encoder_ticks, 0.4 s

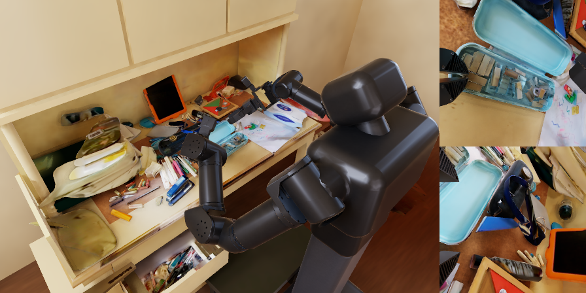R joints -51 -22 27 -69 -33 58 41, 642 -103 64, 40 73 -56, 64 -66 -41, 84. L joints -35 28 -32 -104 -10 60 -66, 525 83 37, 25 -59 -77, -92 -38 -1, 4. Camera -212 686 930, 57 -49 -66, -65 -76 0
1472,1793,2354,1268,1675,2710,2513,84,1647,2363,1684,865,1934,2732,1295,4

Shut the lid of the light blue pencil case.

1476,1794,2356,1272,1676,2706,2514,85,1650,2362,1685,869,1934,2728,1296,4
